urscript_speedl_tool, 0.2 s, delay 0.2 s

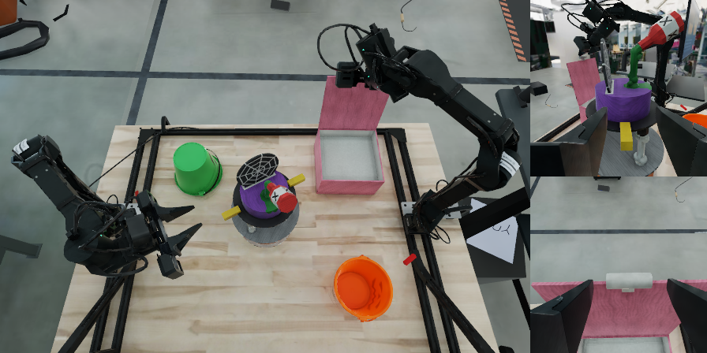R 264 584 593, 3 64 77, 100 0 -3, 59. L -162 575 184, 89 0 46, 46 0 -89, 39. Camera 919, -2 90 44, 100 2 0

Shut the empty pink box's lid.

speedl(in_tool([0.001, -0.002, 0.015, 0.00, 0.00, 0.00]), a=5) # right
rq_move(62) # right
speedl(in_tool([0.000, 0.000, 0.000, 0.00, 0.00, 0.00]), a=5) # left
rq_move(129) # left
